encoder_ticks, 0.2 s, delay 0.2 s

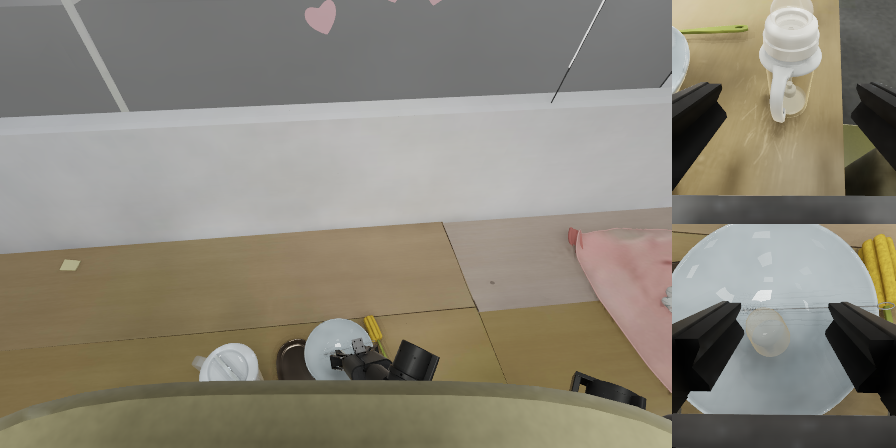R joints -77 93 32 -65 -15 47 53, 443 -38 105, 52 21 -82, 26 -96 -8, 54. L joints -75 -77 157 -70 36 -2 -23, 243 2 103, 20 -79 -58, -97 -25 0, 77. Torso joints 409. Base. Camera 117 -1 1008, 66 0 -75, 0 -100 0
1172,3106,2416,1308,1880,2588,2653,54,1197,1168,3837,1254,2455,2023,1783,77,409,0,0,2048

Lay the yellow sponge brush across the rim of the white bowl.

1283,2978,2281,1248,2128,2593,2639,56,1197,1168,3837,1254,2455,2023,1783,78,409,0,0,2048
